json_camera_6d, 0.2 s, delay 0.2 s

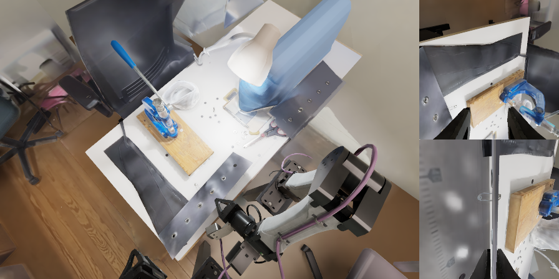R 31 215 666, -59 -33 74, -44 -63 -64, 3. L -165 280 457, -43 -27 86, -49 -73 -48, 30. Camera 762, 0 -31 -95
{"right": {"position": [0.031, 0.215, 0.666], "rotation": [-0.679, 0.700, -0.222, -0.443, -0.631, -0.637], "gripper": 0.003}, "left": {"position": [-0.165, 0.280, 0.457], "rotation": [-0.756, 0.629, -0.181, -0.492, -0.729, -0.476], "gripper": 0.030}}

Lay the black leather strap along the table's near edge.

{"right": {"position": [0.037, 0.221, 0.675], "rotation": [-0.686, 0.692, -0.224, -0.440, -0.640, -0.631], "gripper": 0.023}, "left": {"position": [-0.163, 0.290, 0.465], "rotation": [-0.756, 0.622, -0.202, -0.502, -0.750, -0.429], "gripper": 0.030}}
